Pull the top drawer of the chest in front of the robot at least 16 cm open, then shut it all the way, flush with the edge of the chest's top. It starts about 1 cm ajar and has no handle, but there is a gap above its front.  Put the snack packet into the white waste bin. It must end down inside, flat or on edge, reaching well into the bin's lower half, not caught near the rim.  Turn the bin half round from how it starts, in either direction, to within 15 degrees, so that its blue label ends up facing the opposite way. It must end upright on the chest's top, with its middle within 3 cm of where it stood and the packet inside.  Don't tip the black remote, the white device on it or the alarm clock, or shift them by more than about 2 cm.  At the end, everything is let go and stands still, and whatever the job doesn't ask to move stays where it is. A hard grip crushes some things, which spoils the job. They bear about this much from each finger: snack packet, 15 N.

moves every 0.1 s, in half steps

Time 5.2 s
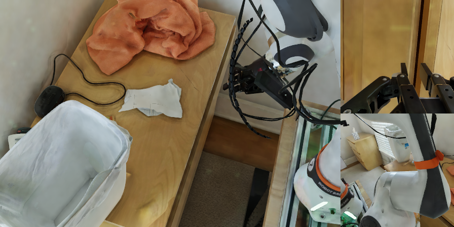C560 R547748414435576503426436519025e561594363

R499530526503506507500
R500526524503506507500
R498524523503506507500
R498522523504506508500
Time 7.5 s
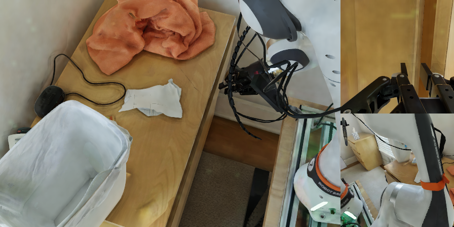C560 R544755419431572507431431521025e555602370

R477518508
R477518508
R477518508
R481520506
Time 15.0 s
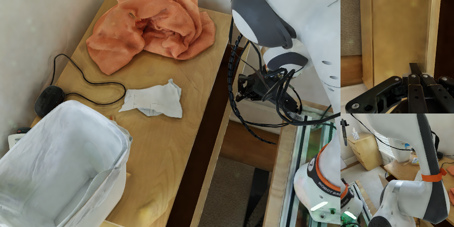C560 R555762415448586502418450526000e552604368

R412494536509500528500
R421494533508500523500
R435494528506498516500
R440494524504498512500
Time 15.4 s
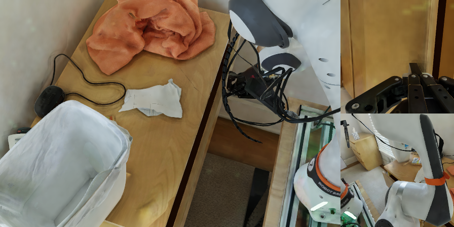C560 R545762418439579505424440524000e551606370

R445492523502498508500
R452492520503500507500
R460492519
R464492517e503498499
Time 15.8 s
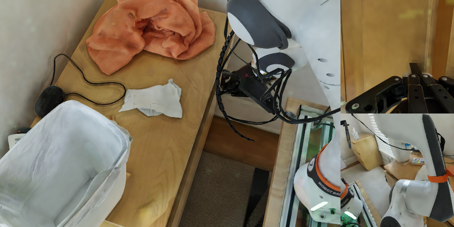C560 R540762420437578506425438523000e550606370

R466492513e503498499
R468492514499500504500
R468492514
R466492513
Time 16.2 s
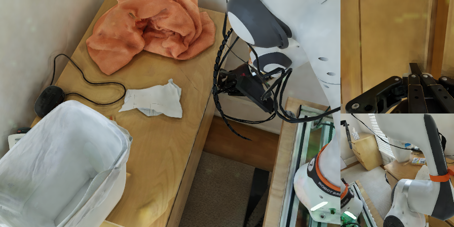C560 R538762421436577506426437523000e551607370

R469492513
R473492511
R473492511
R473492511
R473492511
R473492511
R473492511
R473492511
R473492511
R509470501498502499500
R544446489497502493500
R547404489494502484500
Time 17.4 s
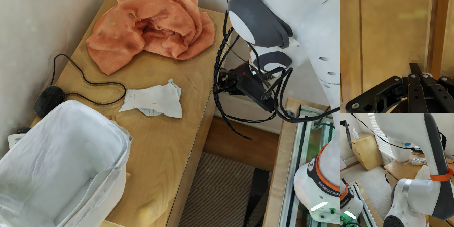C560 R540761421438578506425438523000e552604369

R543364484490502476500
R513334482488502472500
R492362477491502482500
R478364472491502482500
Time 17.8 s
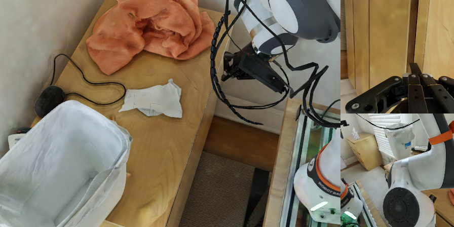C560 R543743423449586502417450524000e566590359

R472384463493494483500
R465390463494486481500
R441402462500474490500
R429418458504466498500
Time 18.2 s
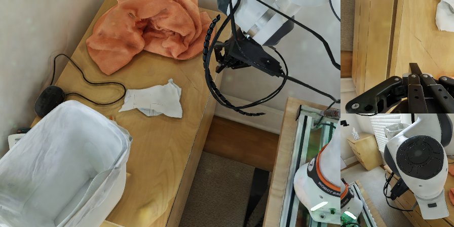C560 R536729420457590496411458517000e581582352

R447444464504472501500
R446460465504470501500
R442468465506466499500
R444476468504468498500
